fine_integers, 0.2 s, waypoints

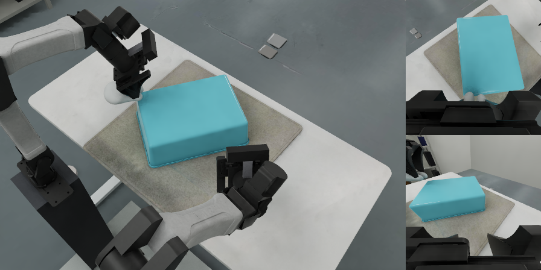R 351 -172 97, 58 69 -44, 76 -65 -1, 74. L 327 205 147, 35 -31 -88, -60 -80 4, 48. Camera -45 -425 932, 41 40 -82, 69 -72 0
35102,-17155,9717,-21276,-9653,-13221,7397,32724,20464,14741,27296,-8959,6626,4774

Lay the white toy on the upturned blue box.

35103,-17157,9715,-21295,-9653,-13203,7400,36339,18036,15690,28769,-5911,7424,412
